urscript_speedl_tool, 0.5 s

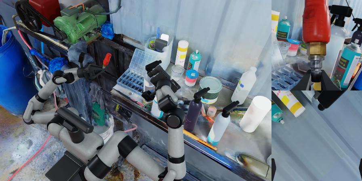R 128 725 730, 15 26 95, -69 -66 29, 89. L -174 873 913, 98 -20 -1, -6 -24 -97, 10. Camera 1053, 0 75 66, 100 0 0

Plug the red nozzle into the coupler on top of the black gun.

speedl(in_tool([0.033, 0.161, 0.063, -0.24, 0.21, -0.03]), a=5) # right
rq_move(2) # right
speedl(in_tool([0.000, 0.000, 0.000, 0.00, 0.00, 0.00]), a=5) # left
rq_move(255) # left
